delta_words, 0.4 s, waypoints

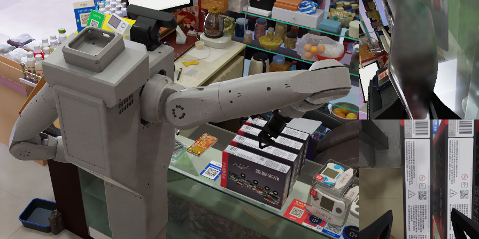R 332 1180 1521, -30 94 18, 52 0 85, 67. L -138 1432 1808, 38 40 84, -36 89 -27, 22. Base. Head 0 55. Camera 1466, 0 58 82, 100 0 0

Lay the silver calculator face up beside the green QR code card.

R right 0 tipaway 0 open 1 L right 2 down 5 away 3 tipleft 1 open 15 B500500500
